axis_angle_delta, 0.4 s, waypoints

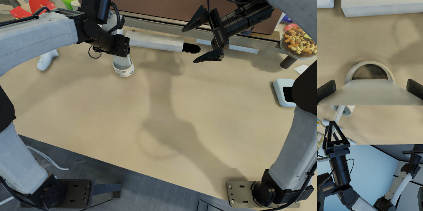R 394 -104 229, -11 87 -48, -88 -31 -36, 97. L 492 151 122, 54 -15 -83, -26 -97 0, 74. Camera 31 -13 562, 44 2 -90, 0 -100 -2

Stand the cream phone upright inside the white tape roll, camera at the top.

right position: 0.0 0.0 0.0; rotation: -0.42 0.86 0.30 0.1; gripper: 9.8
left position: -0.1 -0.2 -0.5; rotation: -0.02 0.80 -0.59 0.7; gripper: 9.8
